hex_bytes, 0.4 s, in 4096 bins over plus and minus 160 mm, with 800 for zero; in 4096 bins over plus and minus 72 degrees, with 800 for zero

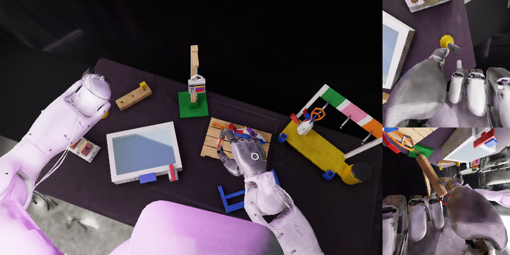R 90 840 254, -49 67 56, -28 48 -83, 16, tips -47 -81 193, -46 -107 194, -27 -77 97, -7 -80 91, 11 -88 81. L -334 905 434, -50 87 -2, -5 0 100, 35, tips -50 73 194, -49 116 195, -27 77 97, -6 80 92, 12 87 83. Camera 1032, 0 94 34, 100 0 0

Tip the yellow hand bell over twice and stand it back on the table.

85B7F8866800800800FFF8008008008008008008008008008008008008008008008008008008008008009E6800800800800800800800800800800800800800800800
